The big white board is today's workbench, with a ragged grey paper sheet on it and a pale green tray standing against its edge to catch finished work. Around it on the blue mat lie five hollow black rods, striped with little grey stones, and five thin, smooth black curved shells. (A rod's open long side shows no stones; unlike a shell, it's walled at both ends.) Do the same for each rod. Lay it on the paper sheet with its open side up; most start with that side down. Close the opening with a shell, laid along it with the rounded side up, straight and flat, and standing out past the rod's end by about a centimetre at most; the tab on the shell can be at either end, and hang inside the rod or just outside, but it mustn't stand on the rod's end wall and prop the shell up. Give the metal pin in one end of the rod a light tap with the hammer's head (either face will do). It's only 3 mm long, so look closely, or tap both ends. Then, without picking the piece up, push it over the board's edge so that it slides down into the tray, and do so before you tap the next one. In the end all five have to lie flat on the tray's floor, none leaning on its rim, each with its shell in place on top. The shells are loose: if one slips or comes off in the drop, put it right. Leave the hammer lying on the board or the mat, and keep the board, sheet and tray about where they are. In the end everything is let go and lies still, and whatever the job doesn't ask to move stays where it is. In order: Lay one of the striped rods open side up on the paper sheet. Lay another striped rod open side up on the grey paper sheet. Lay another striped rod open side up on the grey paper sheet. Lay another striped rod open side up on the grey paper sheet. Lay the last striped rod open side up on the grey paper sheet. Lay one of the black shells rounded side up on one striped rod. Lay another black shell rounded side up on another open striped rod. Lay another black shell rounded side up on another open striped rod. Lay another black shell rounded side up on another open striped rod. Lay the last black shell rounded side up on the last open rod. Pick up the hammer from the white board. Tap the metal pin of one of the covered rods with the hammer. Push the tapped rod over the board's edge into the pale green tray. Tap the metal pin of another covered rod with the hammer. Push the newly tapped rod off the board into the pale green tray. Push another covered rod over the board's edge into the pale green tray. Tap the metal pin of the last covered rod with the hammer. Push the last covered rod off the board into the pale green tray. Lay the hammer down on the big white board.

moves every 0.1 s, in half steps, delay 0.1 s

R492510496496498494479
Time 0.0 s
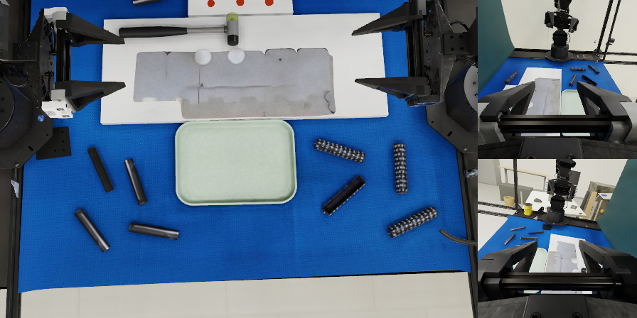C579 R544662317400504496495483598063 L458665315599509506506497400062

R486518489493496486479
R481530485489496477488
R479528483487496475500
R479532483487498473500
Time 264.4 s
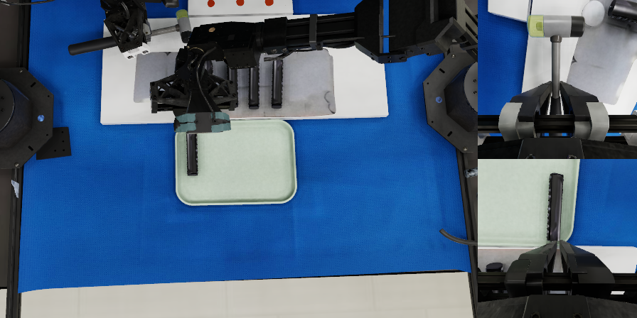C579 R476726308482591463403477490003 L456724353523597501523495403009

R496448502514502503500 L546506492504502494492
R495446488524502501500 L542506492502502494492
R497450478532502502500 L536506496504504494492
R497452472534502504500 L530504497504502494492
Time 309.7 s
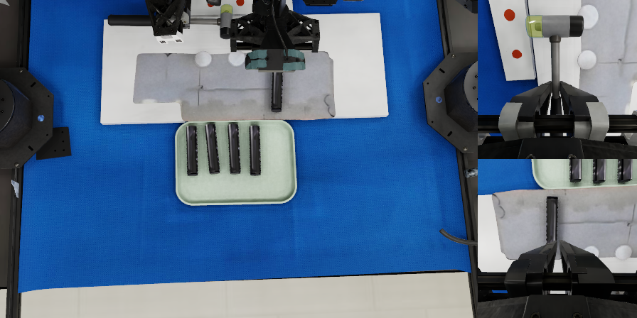C579 R517714333501595470400502502002 L475720358525597498496499400009

R521520525490502500500 L470498499
R519524519492502498500 L474498501
R519526511492502496500 L480500501
R516524507494502496500 L488498501
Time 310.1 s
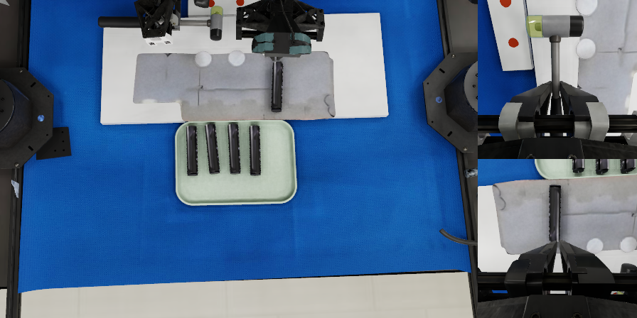C579 R519715338499594466400500503002 L471720357525597499497499400009

R516526505494502496500 L486498501
R516532505494500494500 L484498501
R514528503496500494500 L486500501
R514524503496502494500 L490500504
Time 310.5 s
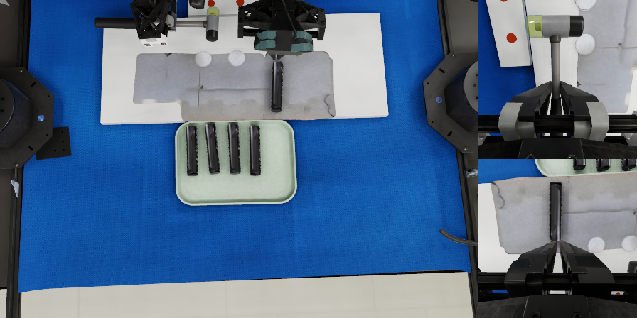C579 R519716339498594466400499504002 L469720357525597499497499400009

R510516500498500496500 L496498502
R508508500 L500496500502502500492
R508506500 L500496500
R508508500 L502494500
R506506502 L502494500
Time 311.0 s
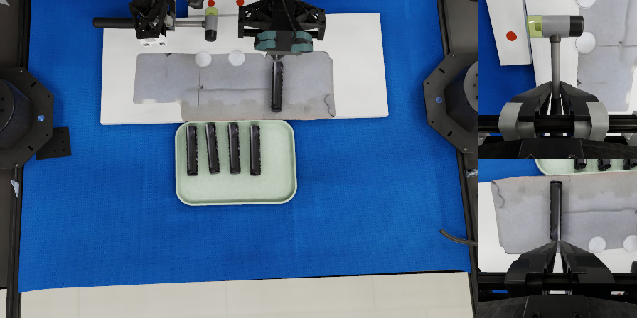C579 R519716339498594466400500504002 L468720357525597499496499400009

R506508502 L502494502
R506508502 L502494500
R506506502 L502494500
R506508502 L502496500
R504508502 L502494500
R506510502 L502496502
R504508502 L502494502
R504506502 L502496500
R504506500 L502494500
R504506500 L502494500
R502506500 L502494500
R504506502 L502496502
R504506502 L502494502
R504506502 L502496502
R504506500 L502496502
R502506500 L500496500
R502504500 L502496502
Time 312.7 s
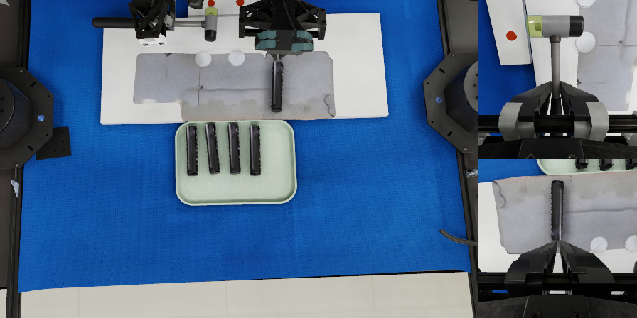C579 R520717339499594465400501504002 L468720357525597499496500400009

R502504500
R502504500
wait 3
R520496499 L518502499498498500492
R538488500498500496500 L534506498498494502492
R554474495 L554506495496492502492
